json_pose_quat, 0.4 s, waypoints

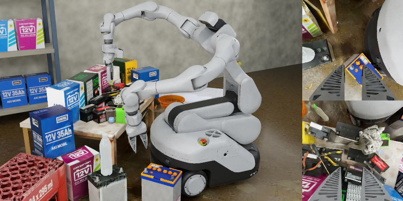R 500 -408 233, 0 -1 -100, 45 89 -1, 59. L 488 158 8, -22 -19 -96, -97 -1 22, 51. Camera 990 1678 861, -33 -88 -34, -94 35 0
{"right": {"position": [0.500, -0.408, 0.233], "rotation": [0.001, -0.230, -0.973, 0.003], "gripper": 0.059}, "left": {"position": [0.488, 0.158, 0.008], "rotation": [0.145, 0.709, -0.690, -0.014], "gripper": 0.051}}

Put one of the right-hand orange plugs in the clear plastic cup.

{"right": {"position": [0.503, -0.405, 0.235], "rotation": [-0.001, -0.228, -0.974, 0.001], "gripper": 0.060}, "left": {"position": [0.487, 0.154, 0.014], "rotation": [0.124, 0.645, -0.746, -0.109], "gripper": 0.048}}
